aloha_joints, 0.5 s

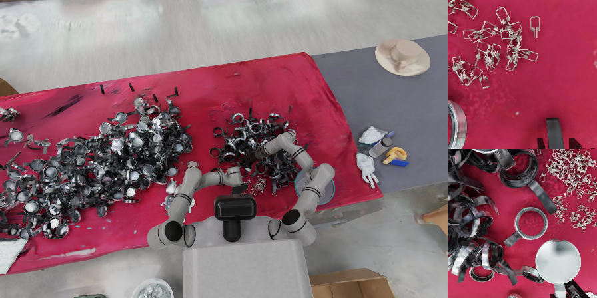R joints 54 77 -114 -69 -80 -76 302, 394 -88 192, 5 56 -83, -100 8 0, 11. L joints -86 -119 148 51 123 77 -113, 368 27 32, 28 19 -94, -54 84 1, 36. Camera -170 31 1421, 47 -2 -88, -6 -100 -1
[-1.503, -2.068, 2.590, 0.899, 2.140, 1.342, -1.978, 0.56, 0.935, 1.351, -1.993, -1.200, -1.395, -1.322, 5.265, 0.17]

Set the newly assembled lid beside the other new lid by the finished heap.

[-1.501, -2.076, 2.593, 0.889, 2.144, 1.338, -1.983, 0.00, 0.935, 1.351, -1.993, -1.200, -1.395, -1.322, 5.265, 0.00]
